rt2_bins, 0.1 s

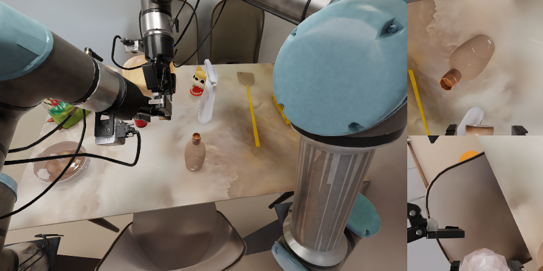R 310 4 298, -76 1 -65, 60 -40 -70, 47. L 270 21 299, 37 -42 -83, 24 91 -35, 53. Camera -50 -18 661, 56 -15 -81, -16 -98 8

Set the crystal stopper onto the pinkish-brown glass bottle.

0 136 117 125 136 114 140 234 132 126 119 119 147 134 98
